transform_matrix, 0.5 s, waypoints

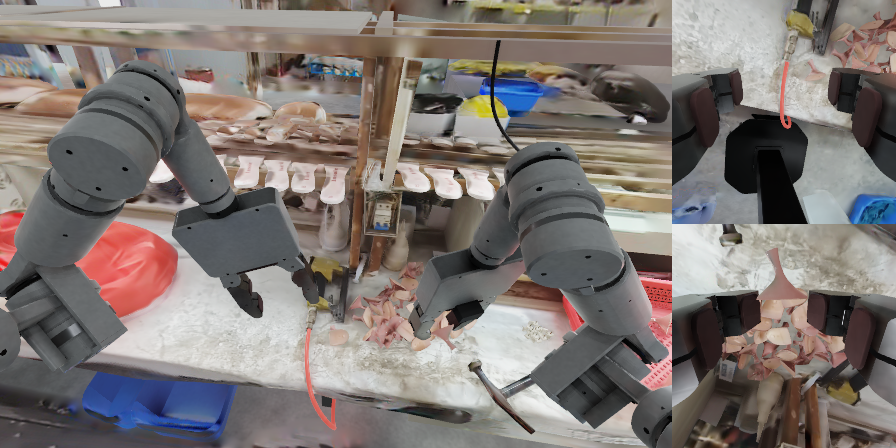R 471 -219 120, 26 -2 -96, -22 97 -8, 48. L 484 103 183, 21 -19 -96, 10 -97 21, 102. Base. Camera 56 3 701, 80 0 -60, 0 -100 1
right matrix: -0.939 -0.218 0.264 0.471 -0.231 0.973 -0.019 -0.219 -0.253 -0.079 -0.964 0.120; gripper: 0.048
left matrix: 0.972 0.104 0.209 0.484 0.145 -0.971 -0.189 0.103 0.183 0.214 -0.960 0.183; gripper: 0.102
base: 0.000 0.000 0.000

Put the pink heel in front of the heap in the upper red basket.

right matrix: -0.844 -0.489 0.220 0.479 -0.460 0.871 0.174 -0.408 -0.277 0.045 -0.960 0.171; gripper: 0.047
left matrix: 0.972 0.105 0.208 0.484 0.145 -0.971 -0.189 0.103 0.182 0.214 -0.960 0.183
base: 0.000 0.000 0.001
